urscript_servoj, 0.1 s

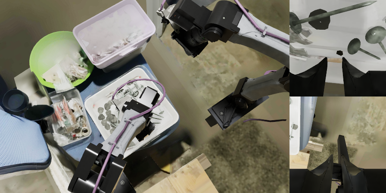R joints 29 78 80 -73 6 12, 226 -199 219, 33 7 -94, 27 -96 3, 14. L joints -61 102 57 -48 0 -67, 100 63 19, -2 5 -100, 10 -99 -5, 25. Camera 15 117 1022, 20 -13 -97, -56 -83 0
servoj([0.5041, 1.3539, 1.3948, -1.2806, 0.1061, 0.2072]) # right
rq_move(214) # right
servoj([-1.0689, 1.7812, 1.0016, -0.8428, -0.0052, -1.1684]) # left
rq_move(181) # left

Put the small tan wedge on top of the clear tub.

rq_move(215) # right
servoj([-1.0226, 1.7078, 1.0911, -0.9521, 0.0010, -1.1231]) # left
rq_move(199) # left
